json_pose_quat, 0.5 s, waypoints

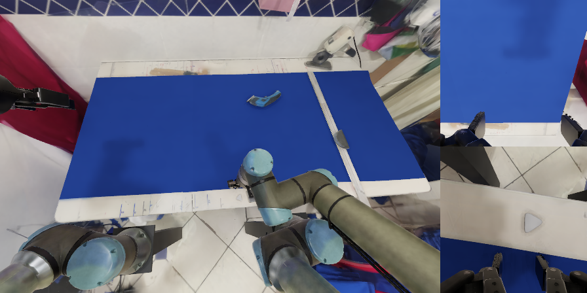R 211 -132 38, 0 0 -100, -14 99 0, 42. L 371 381 411, 46 0 -89, 1 100 0, 88. Camera 79 -1 763, 40 -7 -91, -8 -100 4
{"right": {"position": [0.211, -0.132, 0.038], "rotation": [0.001, 0.073, -0.997, -0.001], "gripper": 0.042}, "left": {"position": [0.371, 0.381, 0.411], "rotation": [0.237, 0.004, 0.971, 0.000], "gripper": 0.088}}

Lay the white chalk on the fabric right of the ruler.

{"right": {"position": [0.159, -0.117, 0.024], "rotation": [0.001, 0.082, -0.997, -0.001]}}
